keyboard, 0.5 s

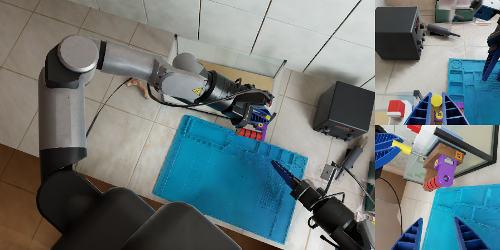R 261 940 140, -62 24 75, 46 88 11, 38. L 224 869 266, 81 55 -22, -27 1 -96, 12. Camera 1055, 0 96 27, 100 0 0

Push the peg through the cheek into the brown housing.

L> a1 f3 x12
